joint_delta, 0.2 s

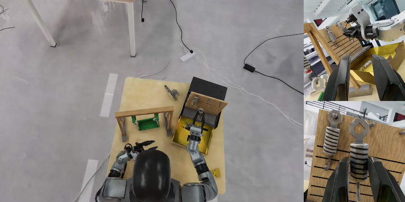R joints -20 -32 19 2 10 -18 -37, 364 -216 184, 92 -17 35, -25 -95 20, 20. L joints -5 21 -16 5 -6 -52 -43, 205 3 132, 36 -89 28, -75 -45 -49, 26. Camera 9 22 1073, 42 1 -91, 7 -100 2

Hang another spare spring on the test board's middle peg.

R487502487503534492516480 L500500500500500500500499
